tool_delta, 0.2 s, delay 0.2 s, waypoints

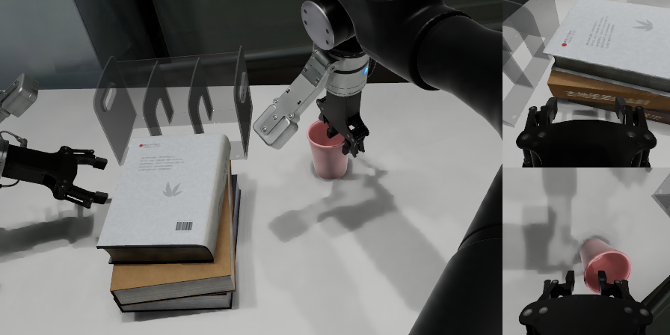R 49 579 601, -4 98 21, -51 -20 84, 30. L -323 578 566, 79 60 15, 19 0 -98, 67. Camera 675, -11 71 69, 99 15 0

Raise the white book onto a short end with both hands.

R540505476490537542537 L500500500500500500500
